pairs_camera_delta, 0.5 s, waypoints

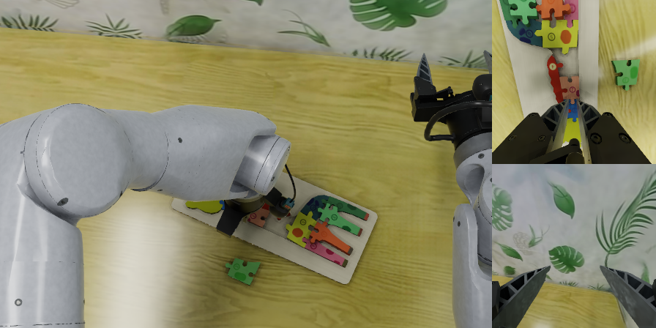R 276 -137 880, -3 -80 60, 100 -4 -1, 78. L -8 72 1099, -2 33 94, -45 84 -30, 12. Camera 1084, 0 -34 -94

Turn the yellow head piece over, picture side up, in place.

L: position x=-4 y=-5 z=-8 rotation rx=+0.0 ry=+0.3 rz=-0.2 grip=+16
